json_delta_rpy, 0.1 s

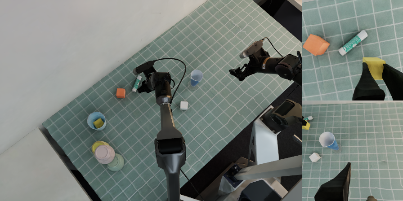R 254 -286 198, 55 1 -83, 0 -100 0, 100. L 465 19 64, 32 -4 -95, -18 -98 -2, 27. Camera 150 282 1161, 22 -19 -96, -65 -76 0

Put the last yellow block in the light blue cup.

{"right": {"grip": 1.00}, "left": {"position": {"x": 4.0, "y": 12.2, "z": 6.8}, "rotation": {"roll": 0.0, "pitch": -0.1, "yaw": 0.5}, "grip": 0.00}}
